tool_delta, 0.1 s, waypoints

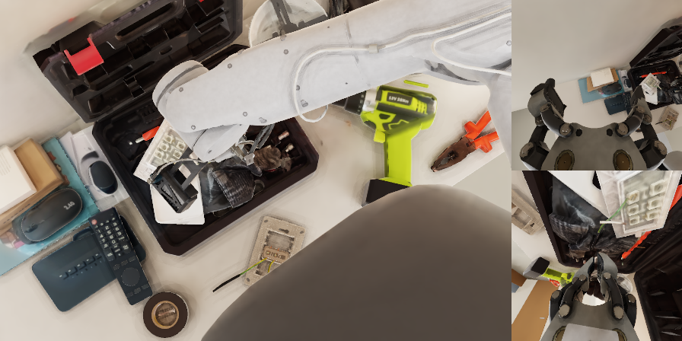R -43 916 219, 8 99 7, -67 0 74, 4. L -423 669 42, -25 58 78, 95 -1 32, 121. Camera 1012, 0 98 19, 100 0 0

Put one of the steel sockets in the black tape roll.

R563469493501496503496
